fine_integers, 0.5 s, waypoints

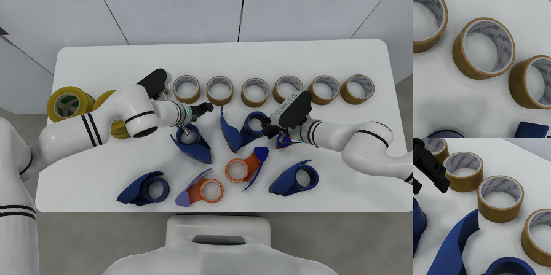R 396 -123 103, 40 41 -82, 71 -70 0, 0. L 417 66 112, 31 -28 -91, 39 -83 39, 46. Camera 159 17 849, 24 4 -97, 1 -100 -4
39552,-12255,10319,-25764,-10776,-8070,0,41735,6646,11177,26861,6464,3477,4620

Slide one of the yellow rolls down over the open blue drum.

39552,-12252,10322,-25773,-10772,-8073,0,41395,14573,12242,28151,1888,4683,4713
